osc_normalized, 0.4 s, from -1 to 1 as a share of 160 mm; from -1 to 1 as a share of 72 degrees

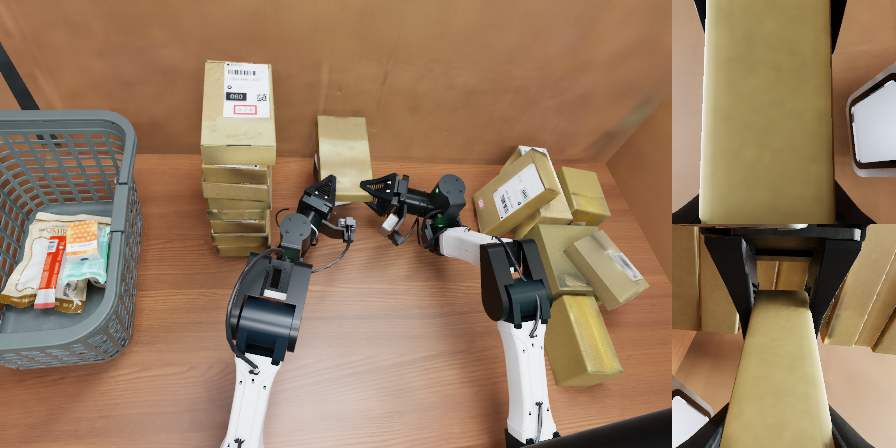R 555 -16 142, 25 97 7, -16 -3 99, 38. L 562 57 146, 87 -49 11, 14 4 -99, 38. Camera -17 198 921, 52 -16 -84, -9 -99 13

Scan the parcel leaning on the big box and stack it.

[0.001, -0.019, -0.008, -0.001, -0.001, 0.006, -0.16, -0.018, 0.007, -0.004, 0.000, -0.002, -0.001, 1.00]
